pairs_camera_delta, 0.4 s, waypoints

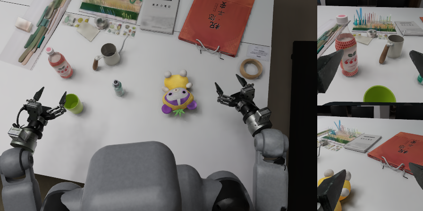R 260 -101 1027, -36 -76 55, 93 -36 10, 88. L -393 -58 1007, 21 -83 52, 98 20 -9, 88. Camera 1159, -1 -31 -95

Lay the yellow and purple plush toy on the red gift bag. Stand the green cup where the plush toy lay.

R: position x=-31 y=+8 z=+20 rotation rx=-6.0 ry=+1.6 rz=-23.6 | L: position x=-8 y=+18 z=+29 rotation rx=-6.1 ry=+0.5 rz=+9.4
